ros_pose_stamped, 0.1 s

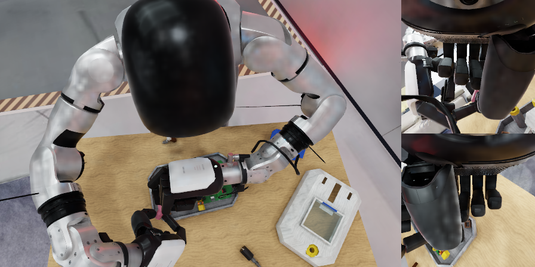R 231 -97 285, -73 -15 -66, 35 76 -55, 15, tips 5 98 210, -9 158 198, -14 78 131, -32 80 122, -51 87 115. L 211 -79 302, 13 -44 -89, 32 87 -38, 15, tips -58 -101 196, -70 -160 185, -50 -79 119, -66 -79 108, -83 -84 96. Camera 295 -6 895, -39 5 -92, 13 99 0
right_pose: {position: {x: 0.2305, y: -0.0974, z: 0.2851}, orientation: {x: -0.283, y: -0.867, z: 0.204, w: 0.355}}
right_gripper: {position: 0.0149}
right_thumb: {thumb_x: 0.0046, thumb_y: 0.0984, thumb_z: 0.2103}
right_index: {index_x: -0.0093, index_y: 0.1580, index_z: 0.1985}
right_middle: {middle_x: -0.0142, middle_y: 0.0781, middle_z: 0.1308}
right_ring: {ring_x: -0.0318, ring_y: 0.0797, ring_z: 0.1222}
right_little: {little_x: -0.0514, little_y: 0.0873, little_z: 0.1153}
left_pose: {position: {x: 0.2112, y: -0.0788, z: 0.3019}, orientation: {x: 0.143, y: 0.962, z: -0.213, w: 0.098}}
left_gripper: {position: 0.0154}
left_thumb: {thumb_x: -0.0582, thumb_y: -0.1013, thumb_z: 0.1958}
left_index: {index_x: -0.0695, index_y: -0.1603, index_z: 0.1849}
left_middle: {middle_x: -0.0496, middle_y: -0.0791, middle_z: 0.1189}
left_ring: {ring_x: -0.0656, ring_y: -0.0786, ring_z: 0.1081}
left_little: {little_x: -0.0834, little_y: -0.0836, little_z: 0.0960}

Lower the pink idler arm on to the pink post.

right_pose: {position: {x: 0.2305, y: -0.0974, z: 0.2851}, orientation: {x: -0.284, y: -0.867, z: 0.204, w: 0.356}}
right_gripper: {position: 0.0228}
right_thumb: {thumb_x: 0.0047, thumb_y: 0.0980, thumb_z: 0.2103}
right_index: {index_x: -0.0094, index_y: 0.1590, index_z: 0.1986}
right_middle: {middle_x: -0.0142, middle_y: 0.0781, middle_z: 0.1307}
right_ring: {ring_x: -0.0317, ring_y: 0.0797, ring_z: 0.1219}
left_pose: {position: {x: 0.2115, y: -0.0787, z: 0.3016}, orientation: {x: 0.143, y: 0.962, z: -0.211, w: 0.098}}
left_gripper: {position: 0.0000}
left_thumb: {thumb_x: -0.0581, thumb_y: -0.1006, thumb_z: 0.1958}
left_index: {index_x: -0.0695, index_y: -0.1604, index_z: 0.1850}
left_ring: {ring_x: -0.0656, ring_y: -0.0786, ring_z: 0.1080}
left_little: {little_x: -0.0833, little_y: -0.0836, little_z: 0.0959}
